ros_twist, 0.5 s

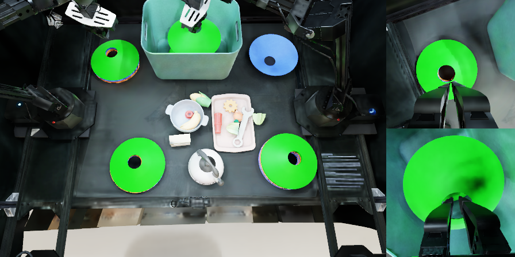R 245 2 162, 6 11 -99, 89 -45 0, 7. L 224 306 164, 17 -7 -98, -32 -95 1, 0. Camera -318 18 814, 31 -1 -95, -1 -100 1

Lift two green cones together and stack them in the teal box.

right_twist: {linear: {x: -0.001, y: 0.013, z: -0.078}, angular: {x: 0.00, y: 0.00, z: 0.00}}
right_gripper: {position: 0.045}
left_twist: {linear: {x: 0.002, y: 0.013, z: -0.068}, angular: {x: -0.01, y: 0.01, z: 0.00}}
left_gripper: {position: 0.000}
